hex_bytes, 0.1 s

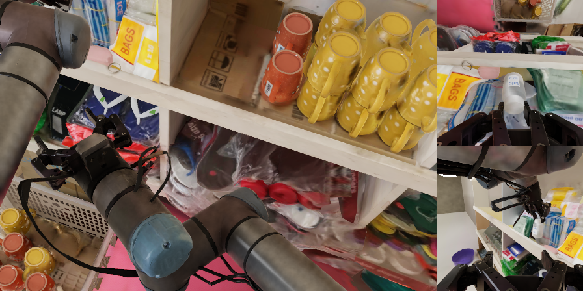R -200 707 408, -59 28 75, 79 0 62, 87. L -262 714 688, 16 87 48, -96 1 29, 37. Camera 854, 7 88 47, 100 -8 0

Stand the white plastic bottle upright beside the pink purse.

800800800800800800002800800800800800800FFF
